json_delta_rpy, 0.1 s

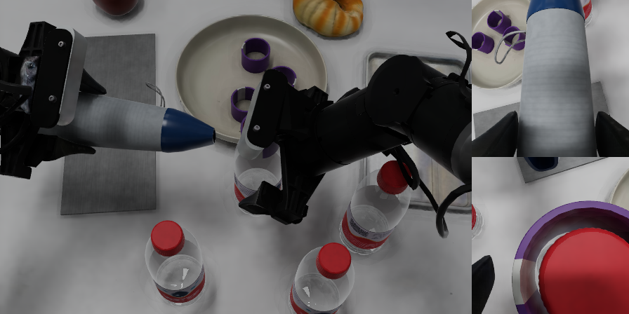R 310 -18 112, 4 56 -83, 100 -10 -2, 85. L 306 164 177, 29 -46 -84, -94 0 -33, 54. Camera 30 -34 688, 45 7 -89, 16 -99 0

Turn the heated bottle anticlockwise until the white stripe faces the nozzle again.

{"right": {"position": {"x": -0.1, "y": -0.1, "z": -0.7}, "rotation": {"roll": -0.5, "pitch": 0.0, "yaw": -7.3}}, "left": {"grip": 0.30}}
